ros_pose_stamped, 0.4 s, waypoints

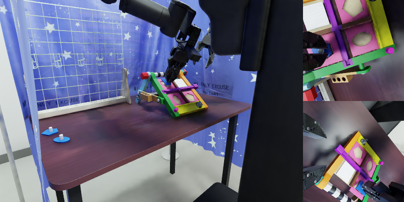R 263 -198 216, 0 42 -91, 71 64 30, 60. L 279 11 154, 44 7 -89, 30 93 22, 12. Camera -332 594 281, 76 -59 -27, -61 -79 -1
right_pose: {position: {x: 0.2626, y: -0.1976, z: 0.2157}, orientation: {x: -0.375, y: -0.901, z: -0.202, w: 0.082}}
right_gripper: {position: 0.0600}
left_pose: {position: {x: 0.2792, y: 0.0112, z: 0.1539}, orientation: {x: 0.172, y: 0.958, z: 0.076, w: 0.218}}
left_gripper: {position: 0.0116}

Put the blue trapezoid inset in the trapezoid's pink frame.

right_pose: {position: {x: 0.2628, y: -0.1977, z: 0.2158}, orientation: {x: -0.375, y: -0.901, z: -0.202, w: 0.082}}
right_gripper: {position: 0.0607}
left_pose: {position: {x: 0.2835, y: 0.0115, z: 0.1453}, orientation: {x: 0.169, y: 0.960, z: 0.075, w: 0.212}}
left_gripper: {position: 0.0000}
